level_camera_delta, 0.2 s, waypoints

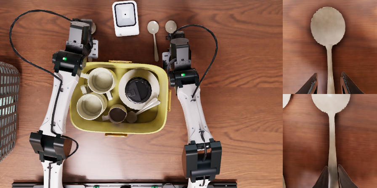R 135 998 99, -3 90 44, 100 -1 9, 12. L -187 976 127, 3 94 34, 100 0 -8, 26. Camera 1018, 1 100 -7, 100 -1 0

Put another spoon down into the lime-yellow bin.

R496411510500478483488 L501496501501500499501
